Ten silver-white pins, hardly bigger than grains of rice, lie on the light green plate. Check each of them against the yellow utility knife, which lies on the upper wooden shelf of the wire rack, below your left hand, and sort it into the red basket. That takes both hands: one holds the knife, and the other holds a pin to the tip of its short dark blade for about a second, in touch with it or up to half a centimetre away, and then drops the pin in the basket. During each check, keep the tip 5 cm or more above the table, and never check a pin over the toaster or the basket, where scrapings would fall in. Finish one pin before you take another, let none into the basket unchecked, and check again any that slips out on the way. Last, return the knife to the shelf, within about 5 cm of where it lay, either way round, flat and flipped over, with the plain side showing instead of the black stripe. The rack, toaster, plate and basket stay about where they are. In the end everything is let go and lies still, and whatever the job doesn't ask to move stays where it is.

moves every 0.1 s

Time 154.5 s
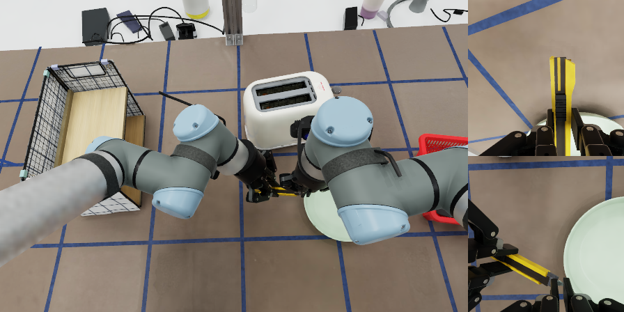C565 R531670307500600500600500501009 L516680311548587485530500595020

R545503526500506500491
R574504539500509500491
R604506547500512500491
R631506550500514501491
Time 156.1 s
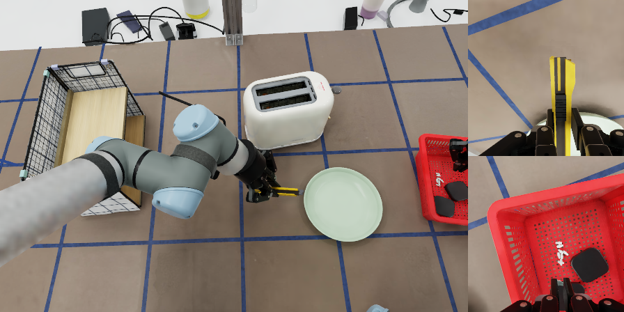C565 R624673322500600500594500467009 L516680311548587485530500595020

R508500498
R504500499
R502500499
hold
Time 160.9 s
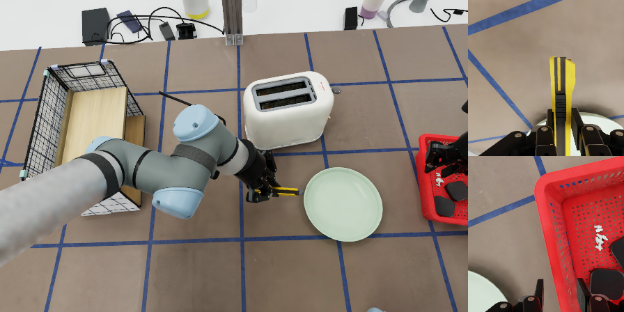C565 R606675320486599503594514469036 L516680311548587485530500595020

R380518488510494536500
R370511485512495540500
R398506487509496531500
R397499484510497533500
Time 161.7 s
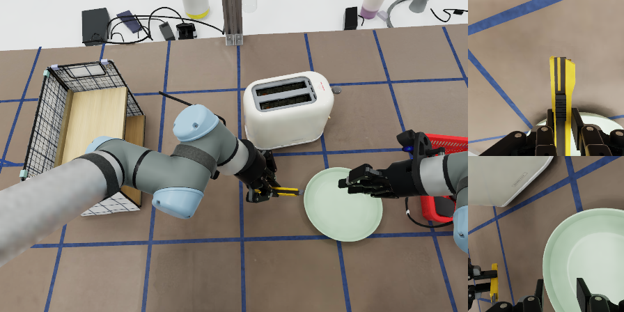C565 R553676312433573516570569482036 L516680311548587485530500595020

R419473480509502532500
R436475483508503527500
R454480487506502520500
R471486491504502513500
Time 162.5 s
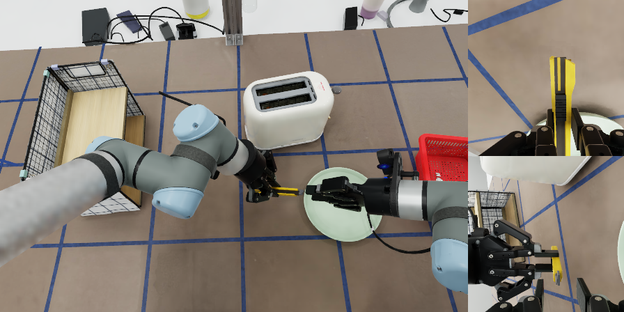C565 R533669307417550523548587487036 L516680311548587485530500595020

hold
hold
R498500501
R495503503
R490507506
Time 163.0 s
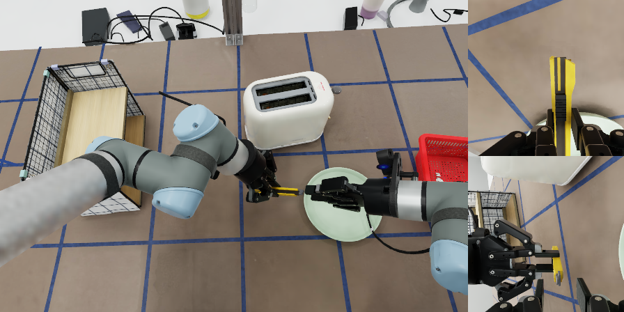C565 R533669307416549524548587487036 L516680311548587485530500595020

R484511508
R478515509
R474516508
R472515506
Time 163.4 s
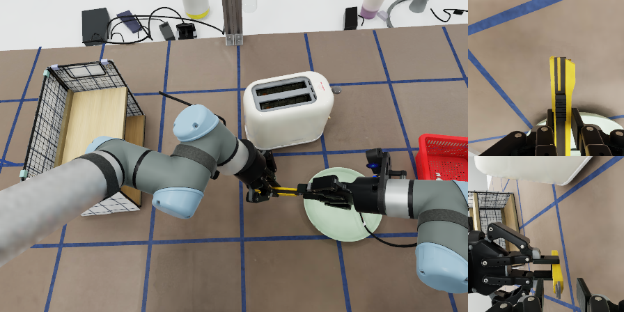C565 R528672309416550524548587487036 L516680311548587485530500595020

R473513504
R478510502
R485506501
R491504500
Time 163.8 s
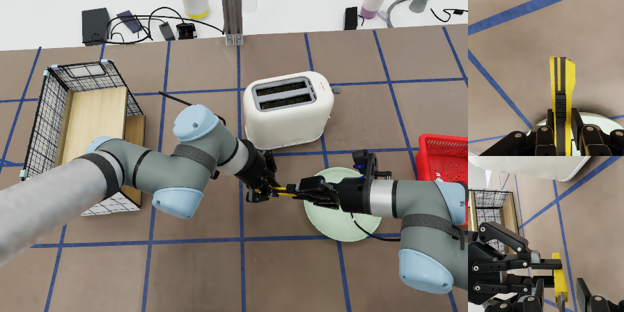C565 R523675310416549524548587487036 L516680311548587485530500595020

R495502500
R497501500
hold
hold
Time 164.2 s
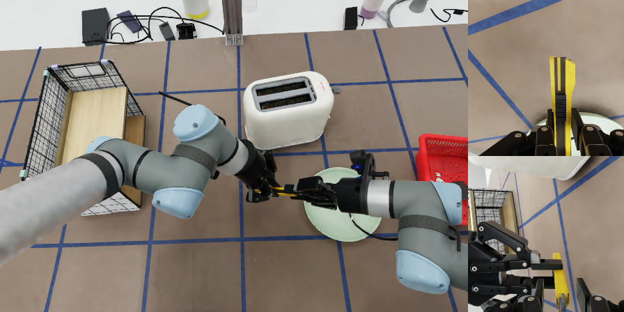C565 R522675310416549524548587487036 L516680311548587485530500595020

R499500500500500500464
R500500500500500500464
R500500500500500500464
hold
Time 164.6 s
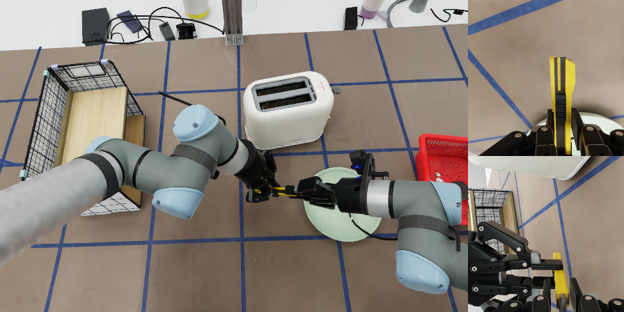C565 R522675310416549524548587487022 L516680311548587485530500595020

R500500500500500500478
R500500500500500500488
R500500500500500500488
R500500500500500500488
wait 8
L500500500500500500526
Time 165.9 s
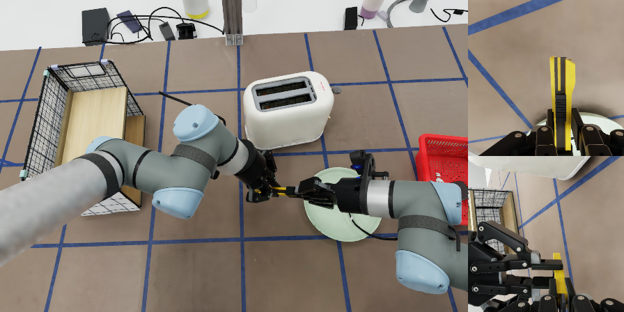C565 R522675310416549524548587487012 L516680311548587485530500595020

L500500500500500500526
L500500500500500500526
L500500500500500500526
L500500500500500500524
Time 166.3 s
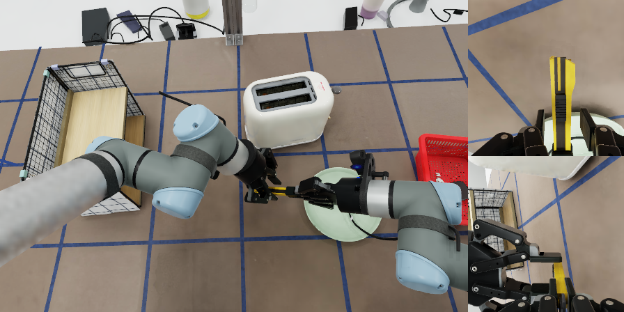C565 R522675310416549524548587487012 L516680311548587485530500595042

L500500500500500500506
hold
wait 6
R500500500519488495490
R500500500537477489490
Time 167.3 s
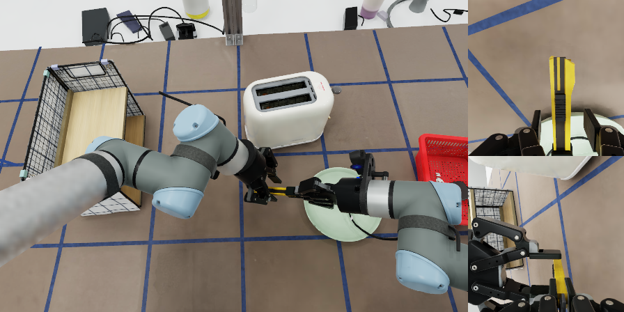C565 R522676310416549523549587492012 L516680311548587485530500595046

R500500500555467484490
R500499500567460481490
R500499500573457480490
R500499500576455479490
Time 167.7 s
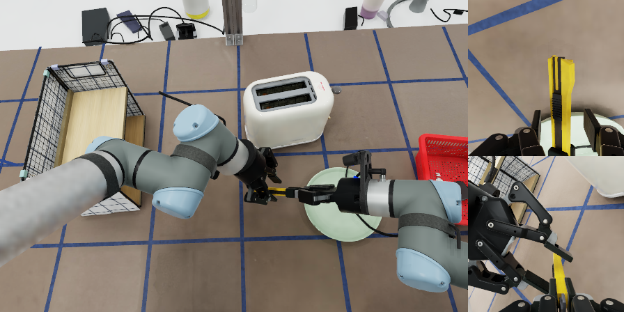C565 R522675310416550523555574540012 L516680311548587485530500595046

R500499500578454478490
R500499501580453478490
R500499501582451477490
R500500501584450476490
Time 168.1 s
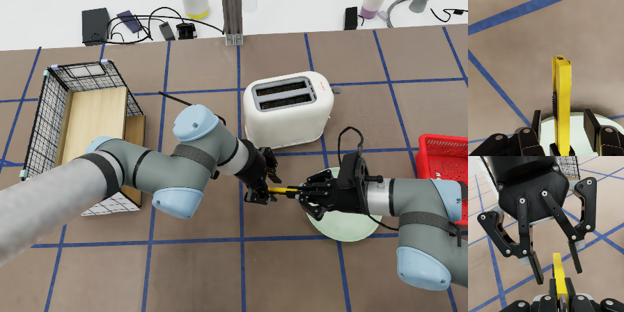C565 R522675310416550523536519591012 L516680311548587485530500595046

R500500500585449476490
R500500500587448475490
R500500500589447475490
R500500500590446475490
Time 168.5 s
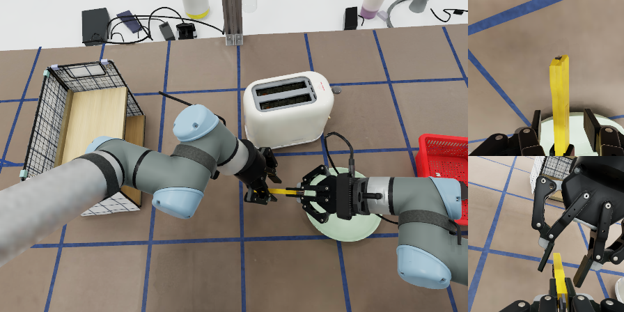C565 R522675310416550523500458591012 L516680311548587485530500595046

R500500500592445474490
R500499500593445474490
R500499501576455479490
R500499501559465484490
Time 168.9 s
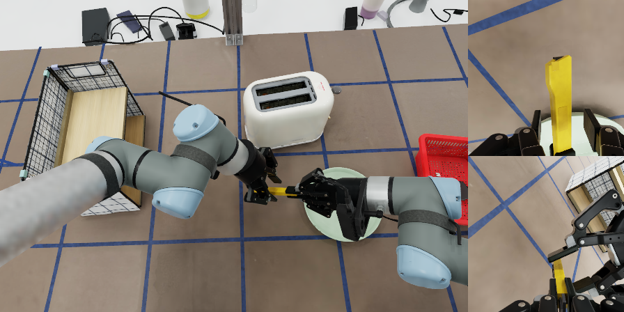C565 R522675310416550523464418545012 L516680311548587485530500595046

R500499501541476488490
R500500500525485493490
R500500500513492496490 L500500500500500500460
R500500500506496498490 L500500500500500500460
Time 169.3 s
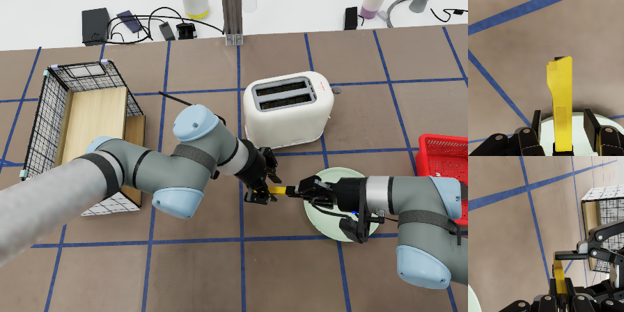C565 R522675310416550523453413516012 L516680311548587485530500595046

R500500500503498499490 L500500500500500500460
hold
L500500500500500500464
L500500500500500500479
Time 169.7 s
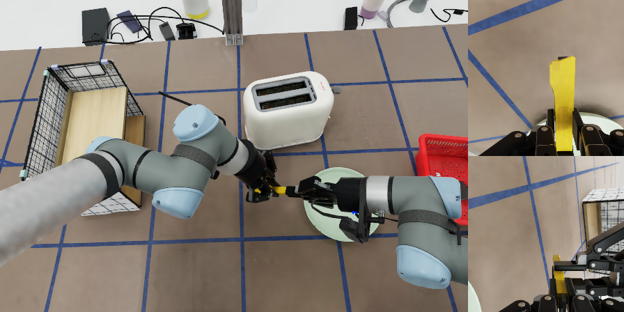C565 R522675310416550523452413514012 L516680311548587485530500595020

L500500499500500500480
L500500499500500500480
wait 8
R500500500500501500539
R500500500500501500538
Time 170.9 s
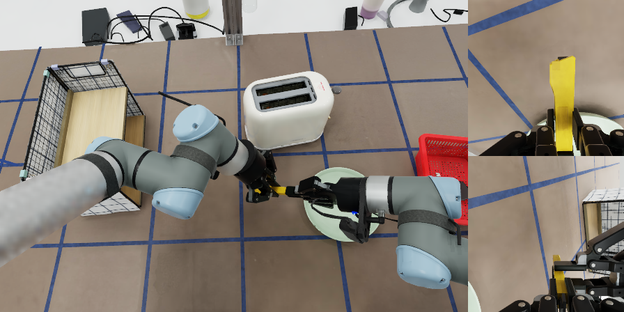C565 R522675310417550523452413513012 L516680311548587485530500595020

R500500500500500500539
R500500500500500500539
R500500500500500500528
R500500500500500500513
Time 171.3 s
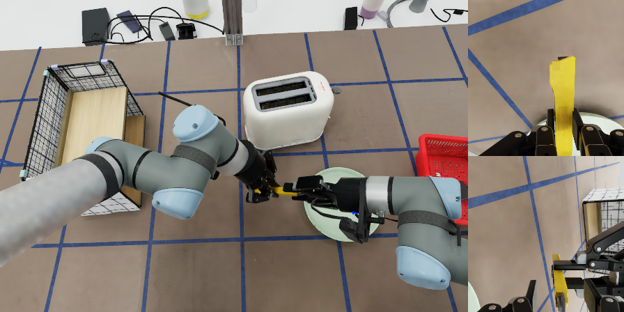C565 R522675310417550523452413513050 L516680311548587485530500595020

hold
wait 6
R514490496
R528480492
R541471488
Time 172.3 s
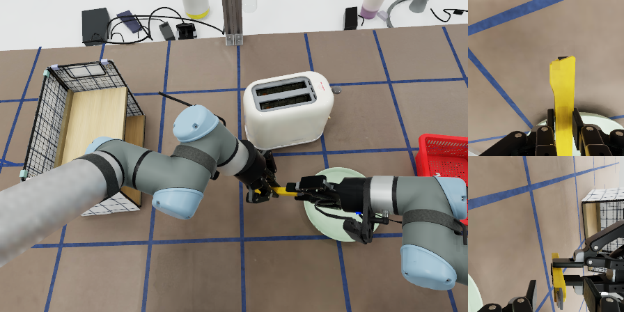C565 R524673309417550523452413513050 L516680311548587485530500595020

R550465486
R540471488
R528479491
R516488494
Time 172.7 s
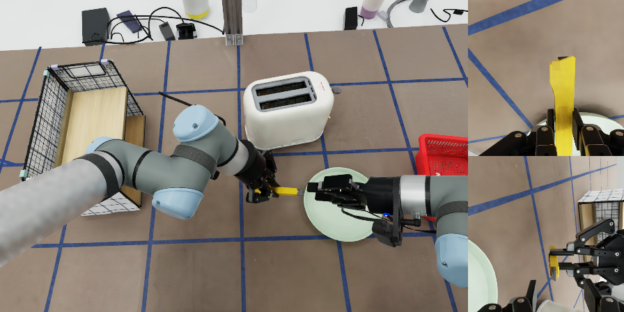C565 R534666306417550523452413513050 L516680311548587485530500595020

R508494497
R504497498
R502499499
hold
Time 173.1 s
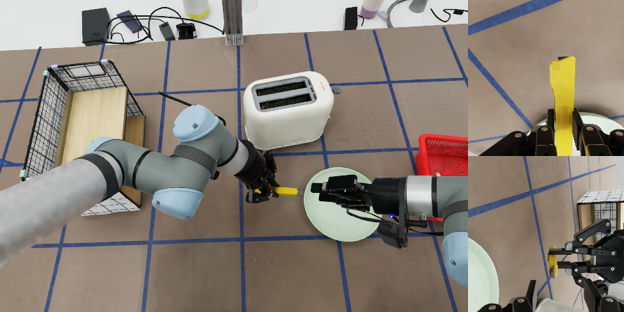C565 R536665306417550523452413513050 L516680311548587485530500595020

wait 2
L499500502
L496499505501502501490
L491497510503504501490
L484495516505506502490
L477493522508508502490
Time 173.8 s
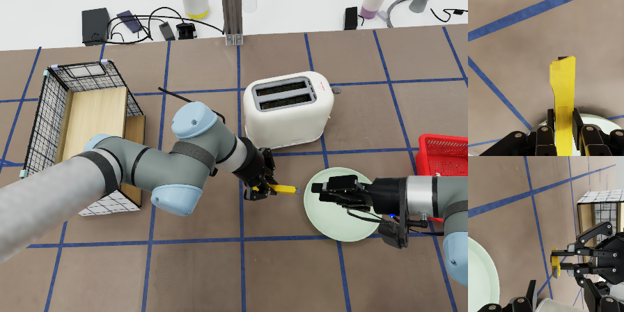C565 R536665306417550523452413513050 L514680313547587486533498594020

L470490528510511502490
L462487533513513503490
L455485537514516504490
L448483541516518505490
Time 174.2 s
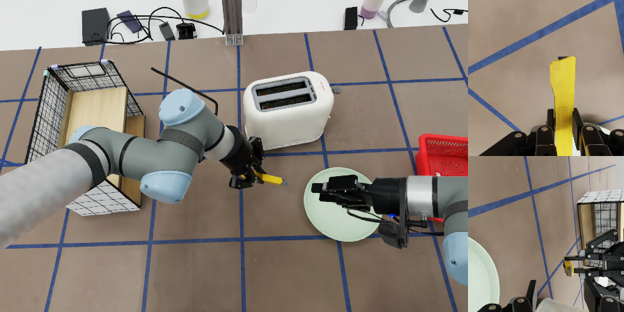C565 R536665306417550523452413513050 L506677320544589490543490590020

L442481543516520506490
L435478544517522507490
L429476543517524508490
L423474542517526509490
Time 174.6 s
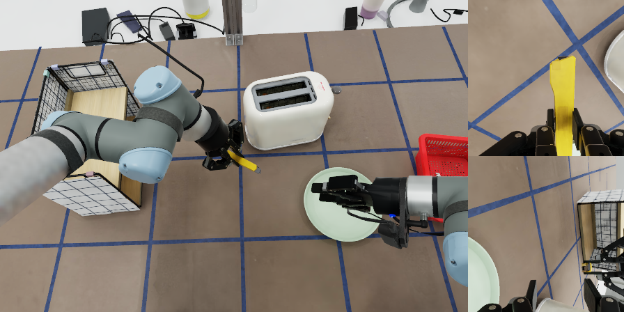C565 R536665306417550523452413513050 L491673331537593495559481579020

L418472540516528510490
L414471538515529510490
L411469534514530511490
L408468530513530512490
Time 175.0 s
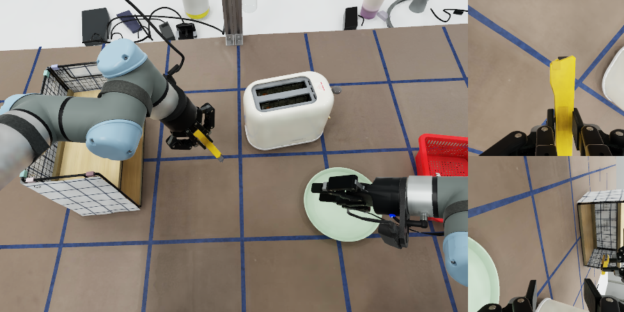C565 R536665306417550523452413513050 L471666340529596500577477559020

L407467525512530512490
L406466521510531512490
L406465516508530512490
L407465511506530512490
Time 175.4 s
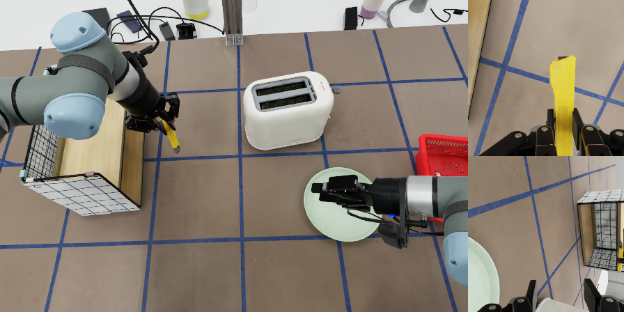C565 R536665306417550523452413513050 L449658346519598502592481536020

L410465507505529512490
L413466503503528512490
L418467500502527511490
L423468497501525510490
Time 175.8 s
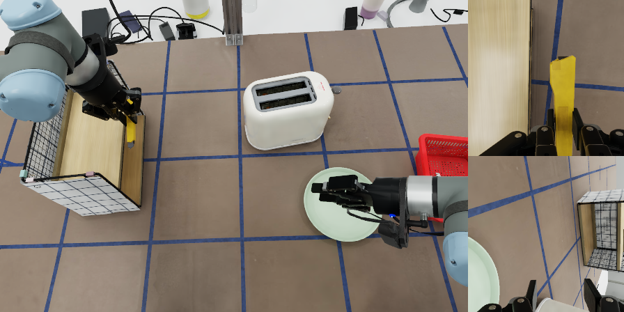C565 R536665306417550523452413513050 L428650347510599502599490512020

L430470494500523509490
L437472493500521508490
L445475492499518507490
L454479492499515506490
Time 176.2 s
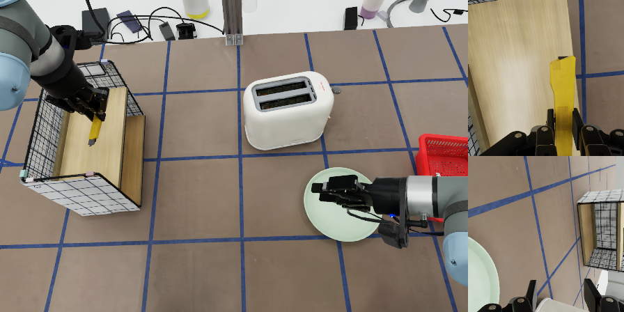C565 R536665306417550523452413513050 L412644346503600501600497494020

L463483493499512504490
L474487495499509503490
L483491497499506502490
L490494498500503501490
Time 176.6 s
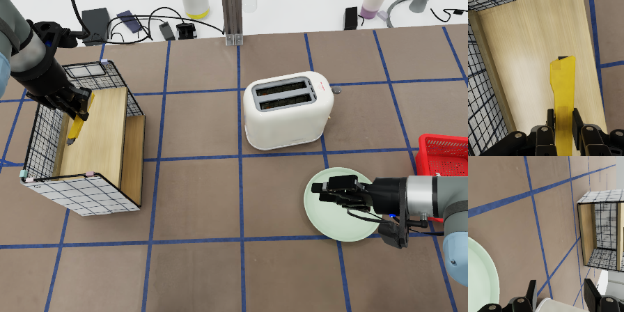C565 R536665306417550523452413513050 L405641345501600500599499486020

L495496499
L497498499
L498498499
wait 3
L500512500
L499540501
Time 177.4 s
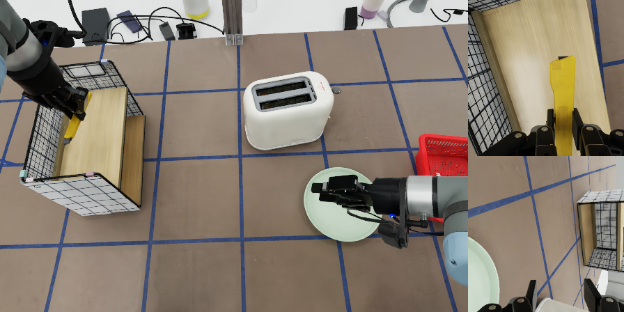C565 R536665306417550523452413513050 L404641345500600500599500485020

L500567500
L500575499
L501560498
L501541498
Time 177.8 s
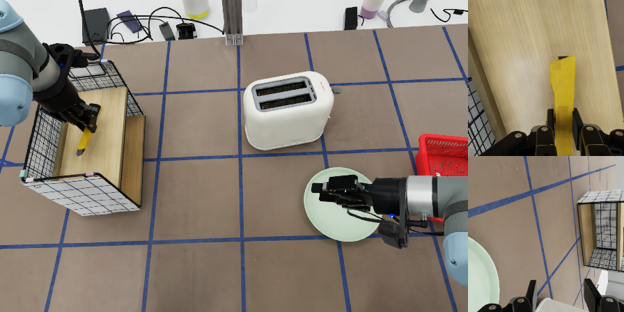C565 R536665306417550523452413513050 L404656345500600500599500485020

L501523498
L501512499
L501506500
L501504500
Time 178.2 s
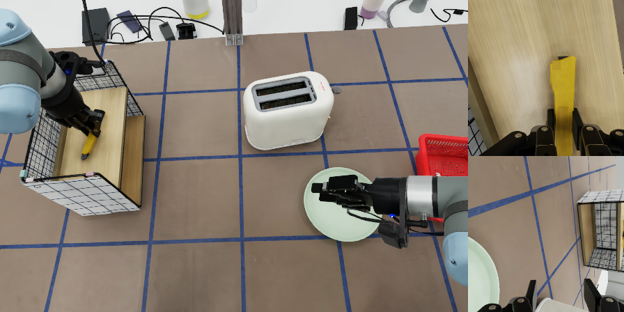C565 R536665306417550523452413513050 L404659345500600500599500485020

L501503500
L501502500
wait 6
L500501499500500500522
L500500499500500500522
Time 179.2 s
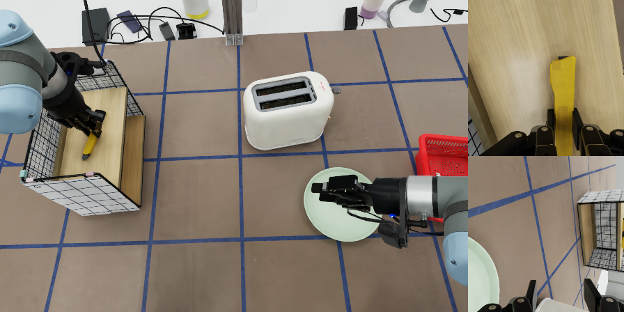C565 R536665306417550523452413513050 L404660345500600500599500485020

L500500500500500500522
L499500500500500500522
L499500500500500500520
hold
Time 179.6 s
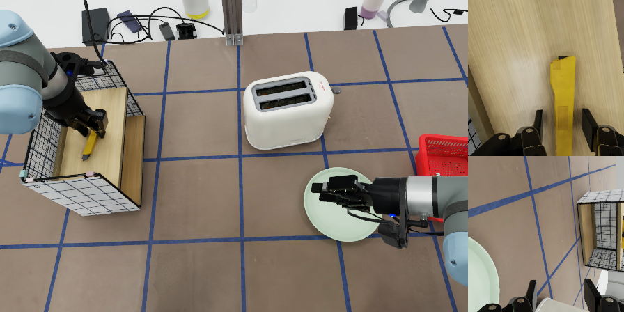C565 R536665306417550523452413513050 L404660344500600500599500485042

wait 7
L501479500
L502459500
L506439501
L510426501
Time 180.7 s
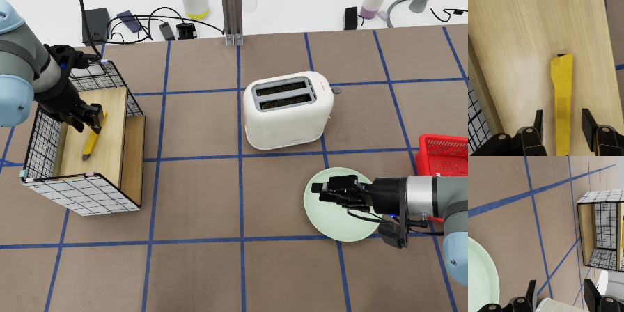C565 R536665306417550523452413513050 L404653344500600500599500485042

L515421500
L518418500
L515437500
L511456500
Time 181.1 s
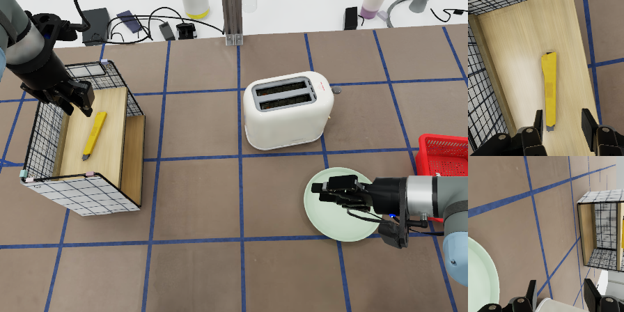C565 R536665306417550523452413513050 L407637345500600500599500485042

L507474499
L504486500
L502494500
hold
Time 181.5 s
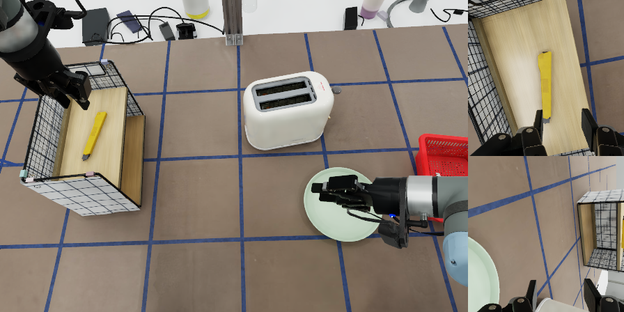C565 R536665306417550523452413513050 L409630344500600500599500485042

hold
L499502500
L499503500
L499503500
L499503500
L499503500
L499503500
L499503500
L499502500
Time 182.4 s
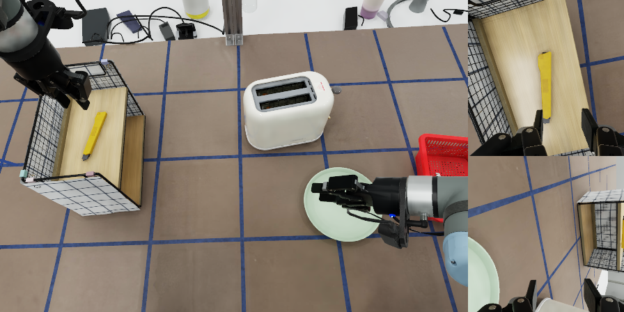C565 R536665306417550523452413513050 L409630345500600500599500485042

hold
hold
hold
hold
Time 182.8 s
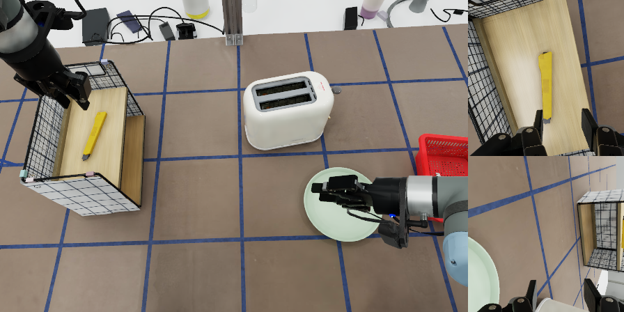C565 R536665306417550523452413513050 L409630345500600500599500485042

hold
hold
hold
hold
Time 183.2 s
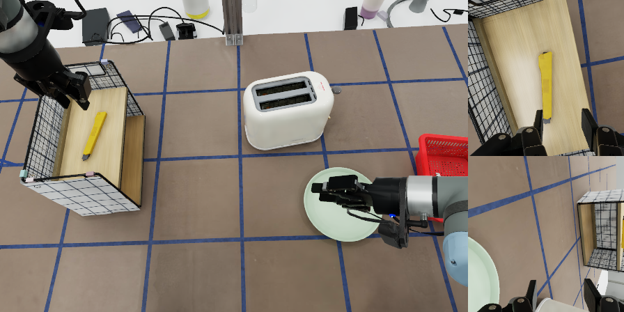C565 R536665306417550523452413513050 L409630345500600500599500485042

hold
hold
hold
hold
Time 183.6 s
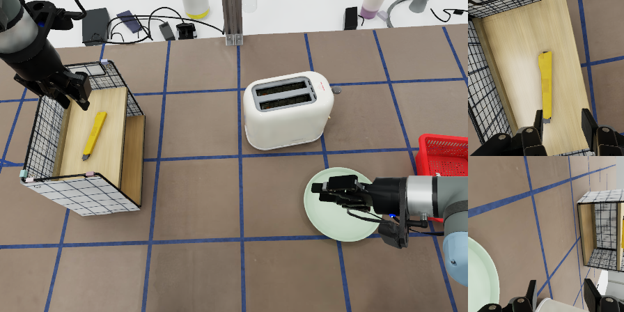C565 R536665306417550523452413513050 L409630344500600500599500485042

done
